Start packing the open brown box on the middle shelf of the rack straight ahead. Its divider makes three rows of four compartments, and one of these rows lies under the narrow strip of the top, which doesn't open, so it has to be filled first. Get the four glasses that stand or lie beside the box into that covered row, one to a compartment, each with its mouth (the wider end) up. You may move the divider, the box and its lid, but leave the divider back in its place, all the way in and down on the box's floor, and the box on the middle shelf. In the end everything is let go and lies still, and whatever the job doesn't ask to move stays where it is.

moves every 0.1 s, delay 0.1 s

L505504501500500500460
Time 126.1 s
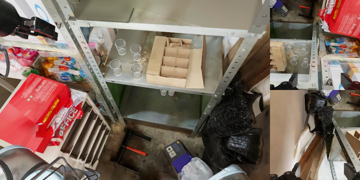C560 R605583306510587549402500520087 L426584342510588546402502519087

L509507503501500500460
L514511504501500500460
L516513505
L518514506502500500460
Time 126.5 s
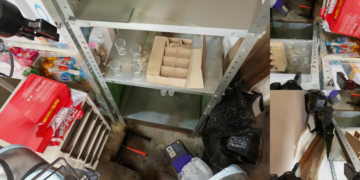C560 R605583306510587549402500520087 L428586342510588547402501519059

L518514506502500499471
L519515506503500499482
L519514506503500499482
L519514506502500500493
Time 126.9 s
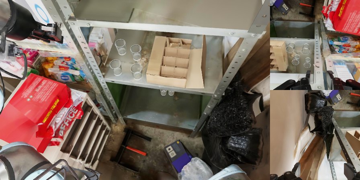C560 R605583306510587549402500520087 L432589344511587548402502519034

L519514506502500500500
L519515506
L519515506502500500500
L519516506
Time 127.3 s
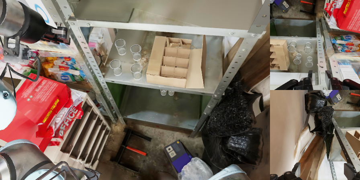C560 R605583306510587549402500520087 L437593345511586550402501519030

L519516506502500500500
L519516506502501499500
L519515506
L519515506502501499500
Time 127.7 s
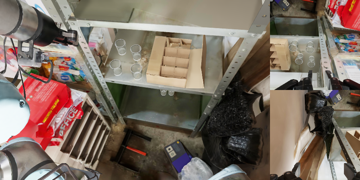C560 R605583306510587549402500520087 L442596347511585551402501519030

L519515506
L519515506502500500500
L519516506
L520516506502500500500
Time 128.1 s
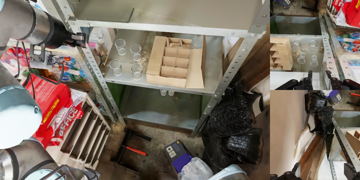C560 R605583306510587549402500520087 L445599348512584552402502520030

L520516506
L520516506503500500500
L519515506
L519515506
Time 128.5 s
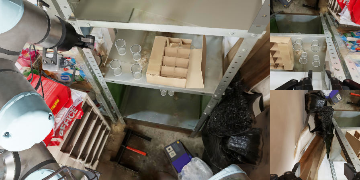C560 R605583306510587549402500520087 L451604349512583554402501520030

L519515506502500500500
L519515506
L519515506502500499500
L519516506
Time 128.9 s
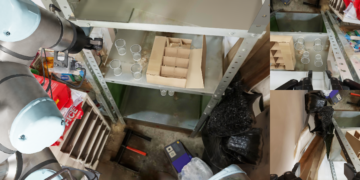C560 R605583306510587549402500520087 L455607351512583555402501520030

L519516506502500499500
L519516506
L519515506502500500500
L519515506
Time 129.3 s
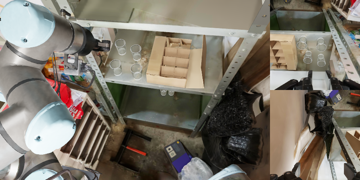C560 R605583306510587549402500520087 L460611352513582556402502520030

L519515506503500500500
L519515506
L519516506
L519516506502500500500
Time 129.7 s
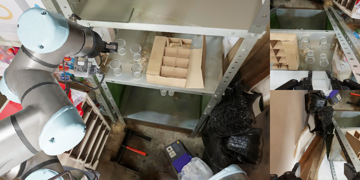C560 R605583306510587549402500520087 L464614354513580558402501520030

L520516506
L520516506502501500500
L519515506
L519515506502501500500
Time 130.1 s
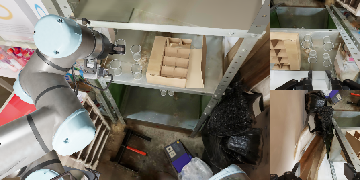C560 R605583306510587549402500520087 L469618355513580559402501520030

L519515506502500499500
L519515506
L519515505502500499500
L519516505
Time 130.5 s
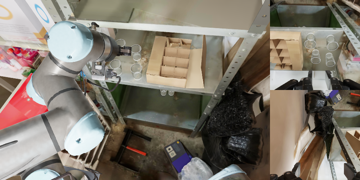C560 R605583306510587549402500520087 L473621357514579560402501521030

L519516505503500500500
L519516506
L519515506
L519515506502500500500
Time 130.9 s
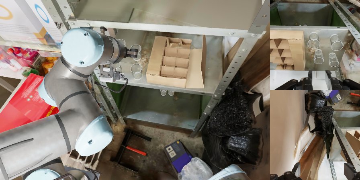C560 R605583306510587549402500520087 L478625358514577562402501521030

L519515506
L519515506502500500500
L519516506
L519516506502500500500
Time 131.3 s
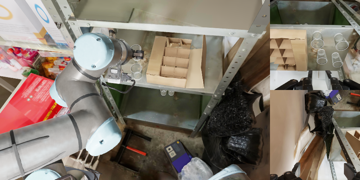C560 R605583306510587549402500520087 L483628360514577563402501521030

L519516506502500499500
L519516505502500499500
L519515505502500499500
L519515505502500500500
